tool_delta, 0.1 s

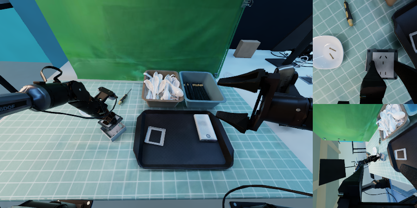R 171 198 203, -78 31 55, 28 95 -13, 99. L -199 425 306, 19 94 27, 85 -2 -53, 51. Camera 521, 2 73 68, 100 -2 0

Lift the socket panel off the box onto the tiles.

R500500500500500500501 L539494505501504500489
